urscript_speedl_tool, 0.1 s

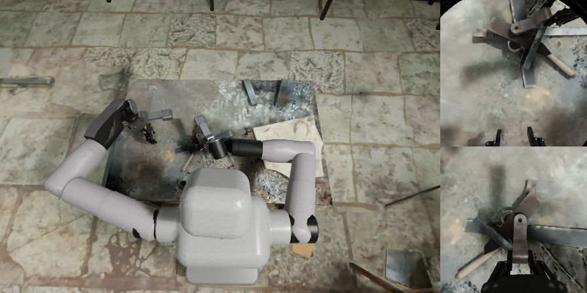R -96 1053 450, -30 86 41, 90 11 43, 25. L -340 1017 477, 13 99 3, 21 0 -98, 47. Camera 1134, -1 92 38, 100 1 0

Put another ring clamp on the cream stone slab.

speedl(in_tool([0.032, -0.009, -0.067, -0.02, -0.01, 0.00]), a=5) # right
rq_move(214) # right
speedl(in_tool([0.000, 0.000, 0.000, 0.00, 0.00, 0.00]), a=5) # left
rq_move(82) # left
